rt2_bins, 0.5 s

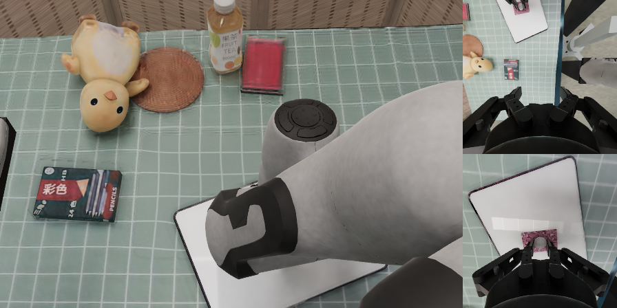R 437 -93 28, -2 2 -100, -100 -8 2, 27. L 327 255 310, 0 -1 -100, -100 -1 0, 85. Camera 103 -13 867, 50 0 -87, -1 -100 0

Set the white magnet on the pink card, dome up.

0 127 127 138 128 128 128 69 128 128 128 128 128 128 0
